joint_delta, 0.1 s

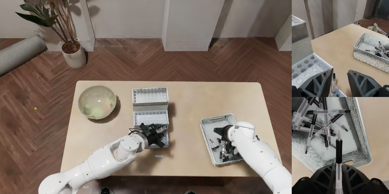R joints 33 -34 -57 -86 -38 -33 25, 539 -368 160, 41 0 -91, 17 98 7, 8. L joints 38 -54 -24 -103 -71 32 17, 520 -56 208, 61 -63 -49, -70 -71 5, 23. Camera 68 8 1300, 50 2 -87, 6 -100 0

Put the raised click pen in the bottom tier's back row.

R511533498472438503446492 L486464485516470517509501
